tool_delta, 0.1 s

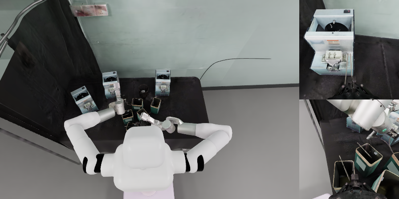R -74 1159 443, -82 50 28, 30 -4 95, 0. L -237 1221 714, -18 61 77, 97 0 23, 2. Camera 1319, 1 88 48, 100 -1 0

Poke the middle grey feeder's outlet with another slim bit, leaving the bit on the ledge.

R500500500 L502500505501499500498
